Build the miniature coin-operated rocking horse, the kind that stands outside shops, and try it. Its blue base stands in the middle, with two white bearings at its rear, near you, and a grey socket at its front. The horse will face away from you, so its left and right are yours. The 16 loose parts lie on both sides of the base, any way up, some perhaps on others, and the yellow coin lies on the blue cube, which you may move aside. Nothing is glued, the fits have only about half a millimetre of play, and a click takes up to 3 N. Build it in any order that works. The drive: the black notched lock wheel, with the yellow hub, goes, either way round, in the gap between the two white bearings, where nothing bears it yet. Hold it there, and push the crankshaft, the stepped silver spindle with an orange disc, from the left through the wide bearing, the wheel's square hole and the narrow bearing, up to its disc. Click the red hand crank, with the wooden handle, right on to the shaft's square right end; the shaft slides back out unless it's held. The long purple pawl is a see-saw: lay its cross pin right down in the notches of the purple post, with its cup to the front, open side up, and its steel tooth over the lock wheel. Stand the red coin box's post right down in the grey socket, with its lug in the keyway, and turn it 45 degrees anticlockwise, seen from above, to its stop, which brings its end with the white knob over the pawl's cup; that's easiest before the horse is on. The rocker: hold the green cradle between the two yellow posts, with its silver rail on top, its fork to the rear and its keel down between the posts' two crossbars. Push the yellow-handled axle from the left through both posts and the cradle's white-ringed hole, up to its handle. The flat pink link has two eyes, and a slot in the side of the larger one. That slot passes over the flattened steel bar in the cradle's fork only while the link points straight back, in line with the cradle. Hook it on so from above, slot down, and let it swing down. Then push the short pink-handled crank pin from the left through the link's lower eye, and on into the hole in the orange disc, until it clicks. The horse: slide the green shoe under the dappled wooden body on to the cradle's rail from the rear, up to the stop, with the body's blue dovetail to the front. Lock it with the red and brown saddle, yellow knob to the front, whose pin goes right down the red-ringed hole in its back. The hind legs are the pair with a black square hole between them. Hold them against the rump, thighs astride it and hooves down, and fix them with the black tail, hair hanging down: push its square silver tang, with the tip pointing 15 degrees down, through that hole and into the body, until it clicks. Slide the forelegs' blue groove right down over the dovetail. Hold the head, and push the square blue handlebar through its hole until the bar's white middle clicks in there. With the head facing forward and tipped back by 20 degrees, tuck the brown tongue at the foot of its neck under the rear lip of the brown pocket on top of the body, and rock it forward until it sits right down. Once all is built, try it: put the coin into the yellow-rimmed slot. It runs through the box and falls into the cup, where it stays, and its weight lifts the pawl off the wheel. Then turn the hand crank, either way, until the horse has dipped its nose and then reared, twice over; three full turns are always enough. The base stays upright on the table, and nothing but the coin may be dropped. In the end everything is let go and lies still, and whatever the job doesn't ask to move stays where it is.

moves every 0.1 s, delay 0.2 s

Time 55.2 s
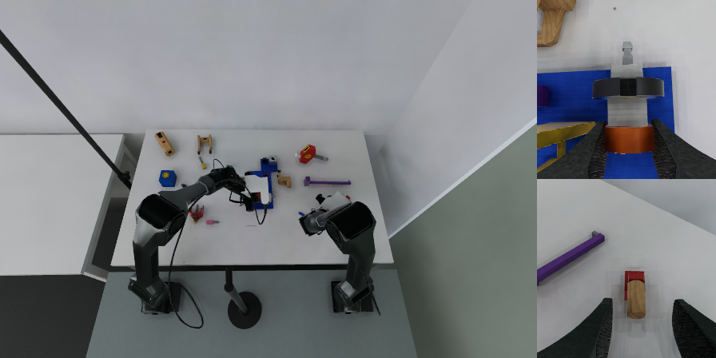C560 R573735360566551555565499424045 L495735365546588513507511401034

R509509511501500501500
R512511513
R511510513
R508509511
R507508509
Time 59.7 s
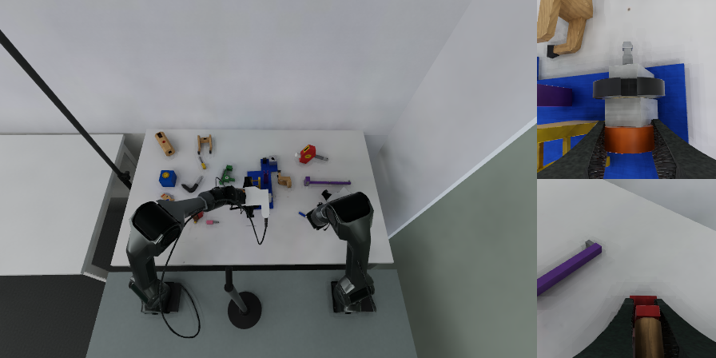C560 R581741367566551556564501424018 L495735365545580539507540409034

R499469503500497499490
R499465506500494498490
R498472511500488495490
R498479514501484493490
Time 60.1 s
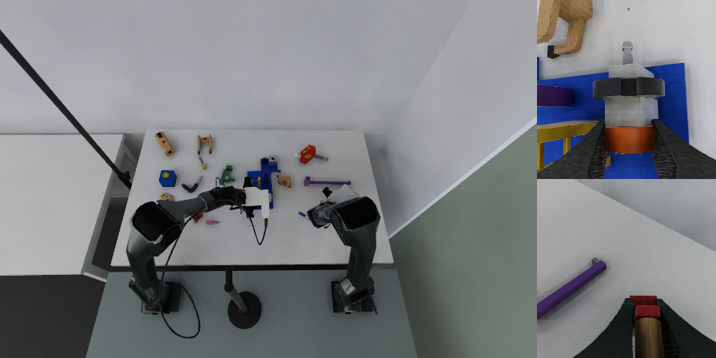C560 R580732369565549559567500426018 L495735365545580539507541409034

R495486517501480492490
R492488519501477492490
R488491517501477492490
R485493515501477493490
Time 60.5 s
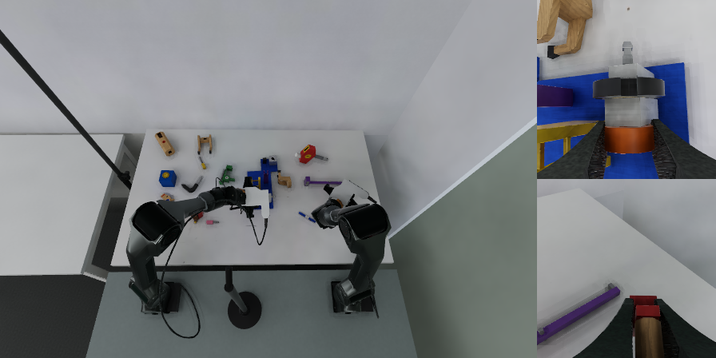C560 R580726372557542570579493440018 L495735365545580539507541409034

R482494513500477494490
R480494512500477494490
R477496511500477495490
R476497509501477495490
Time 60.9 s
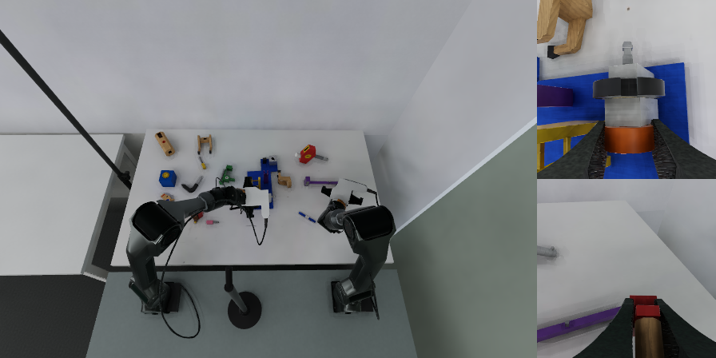C560 R575725376541539583591484462018 L495735365545580539507541409034

R474497507501477496490
R472497506501477496490
R471496505501478497490
R471496504502478497490
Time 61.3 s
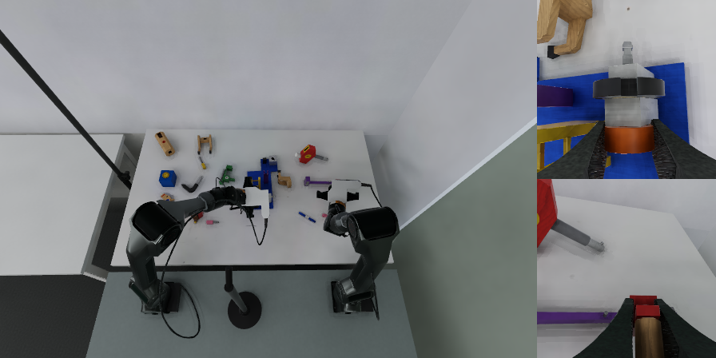C560 R566726377519538590597478489018 L495735365545580539507541409034

R470496502502478497490
R470497500501478498490
R469497499502478498490
R469497498502479499490
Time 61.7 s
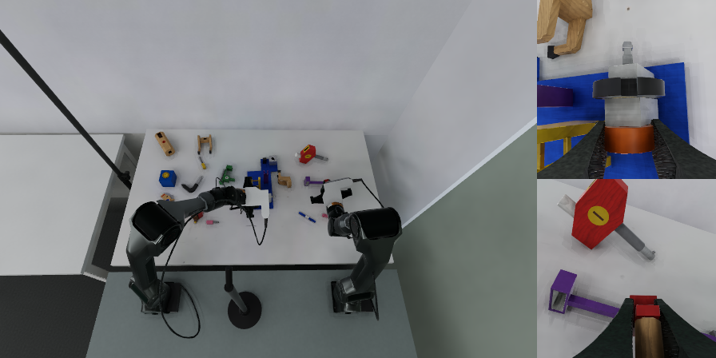C560 R556727376496539592595473516018 L495735365545580539507541409034

R470498496502479499490
R470499496501479499490
R471500495501479499490
R471499495501479499490
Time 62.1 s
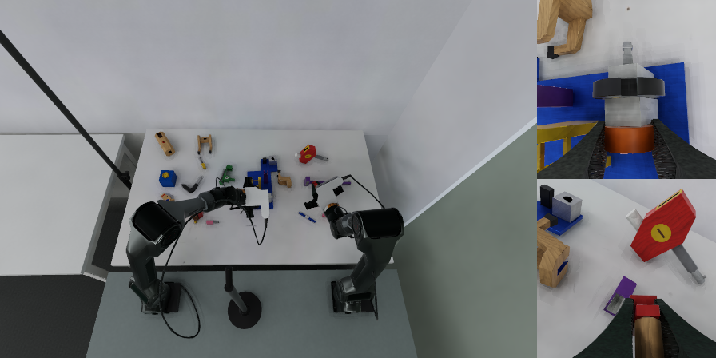C560 R544727373472539588587471541018 L495735365545580539506541409034

R473498497502479500490
R474496499503479500490
R476497499503479500490
R477497499503479500490
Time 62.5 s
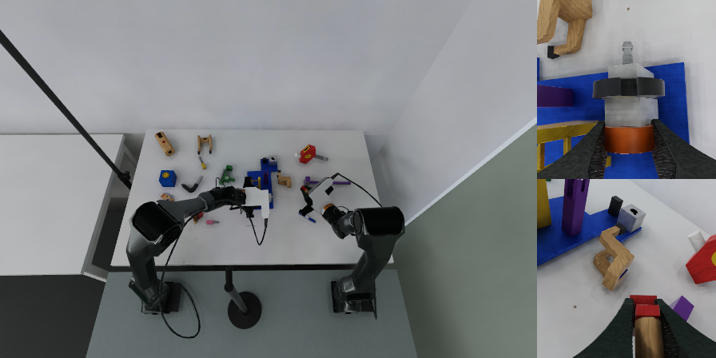C560 R534729369450540577572469563018 L495735365545580539506541409034

R480497500503480500490
R482497501503480500490
R485498503504480500490
R487499504504480500490
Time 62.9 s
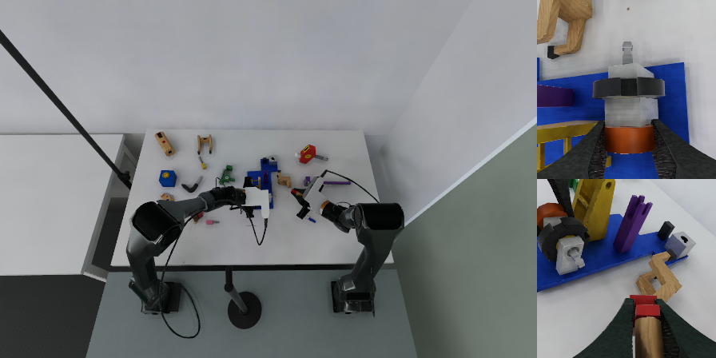C560 R526729366431540561551466579018 L495735365545580539506541409034

R490500505504481499490
R493501506503481498490
R496504506503482497490
R499507505502482496490
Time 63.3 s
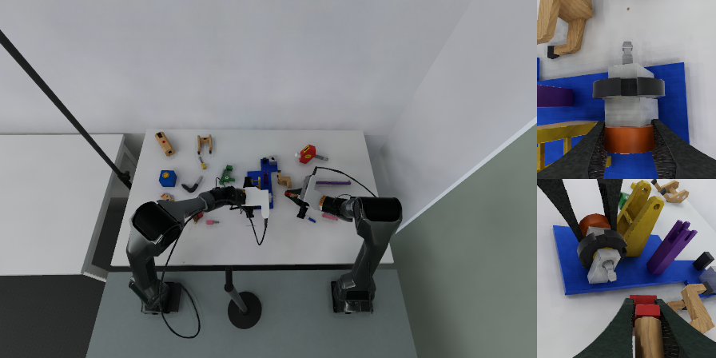C560 R521730365418539542527462588018 L495735365545580539506541409034

R498508504501484496490
R497507504501487496490
R497505505500491497490
R497502506500496499490
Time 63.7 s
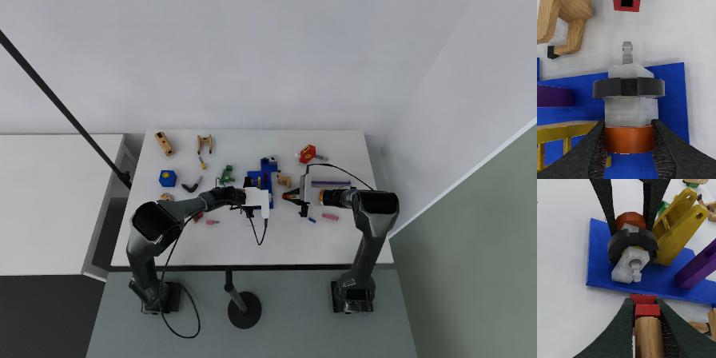C560 R519734363413544522502459591018 L495735365545580539506541409034

R495499508
R493497509500503501490
R492496511500505502490
R492496512500505502490
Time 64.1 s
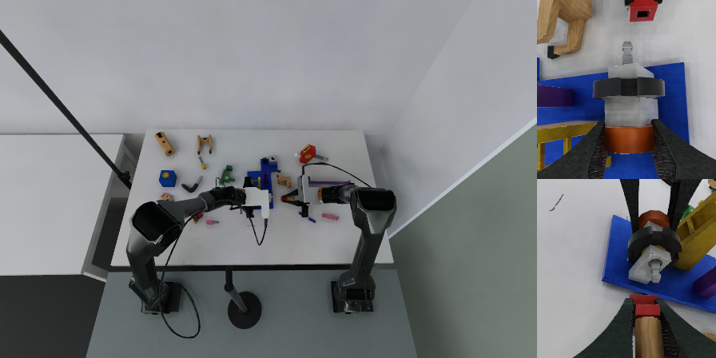C560 R518735362412546515493459591018 L495735365545580539506541409034

R494496513500506502490
R497496515500507502490
R499495515500508501490
R500496515500508501490
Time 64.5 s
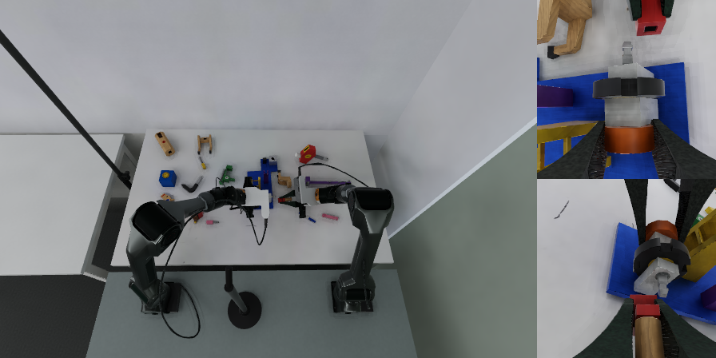C560 R516735361412546512491459591018 L495735365545580539506541409034

R501496515500508501490
R501496516500508501490
R501496514500507501490
R501497510501504501490
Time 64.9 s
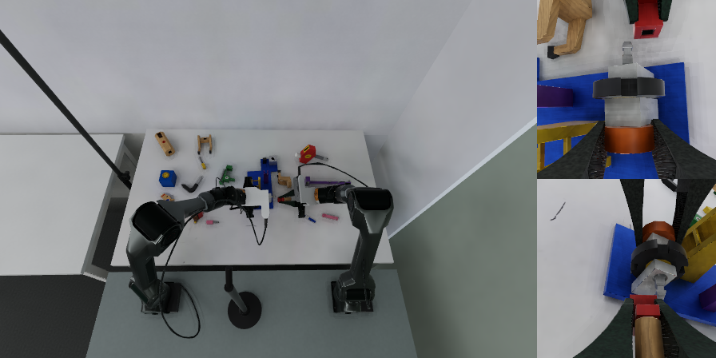C560 R515735362412546515494459591018 L495735365545580539506541409034

R501498505
R500499502
hold
hold
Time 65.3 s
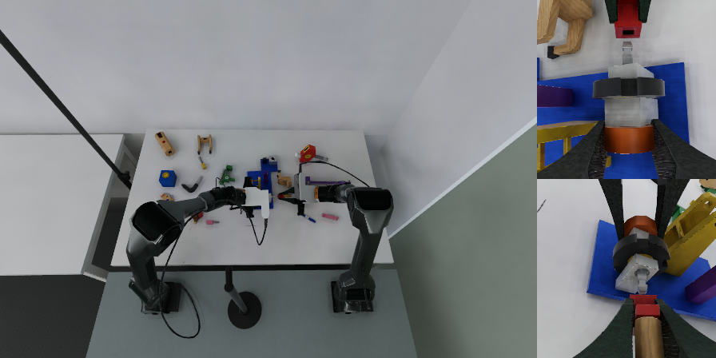C560 R515735364412545518498459591018 L495735365545580539506541409034

R498500500501500499490
R495500500500501498490
R494500499
R496500499
R498499498
